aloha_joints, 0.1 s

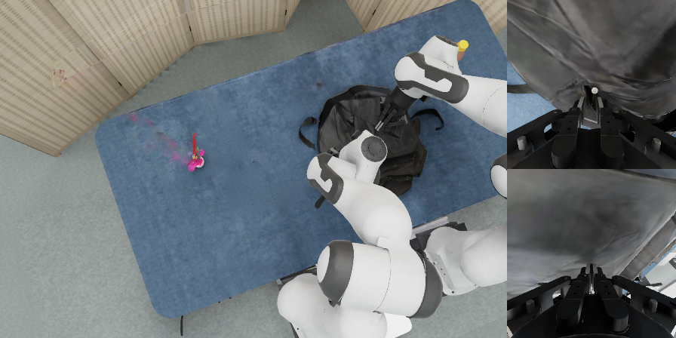R joints 6 21 -7 -123 33 113 9, 456 -156 97, -39 48 -79, -92 -29 27, 1. L joints -43 9 11 -150 6 160 -24, 377 14 67, 7 4 -100, -87 -50 -8, 16. Camera 248 360 1383, 15 -5 -99, -31 -95 0
[-0.759, 0.152, 0.188, -2.612, 0.108, 2.793, -0.414, 0.19, 0.100, 0.368, -0.120, -2.146, 0.584, 1.972, 0.159, 0.02]

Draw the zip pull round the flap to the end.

[-0.763, 0.144, 0.184, -2.620, 0.114, 2.792, -0.423, 0.00, 0.097, 0.439, -0.110, -2.127, 0.609, 2.018, 0.125, 0.00]
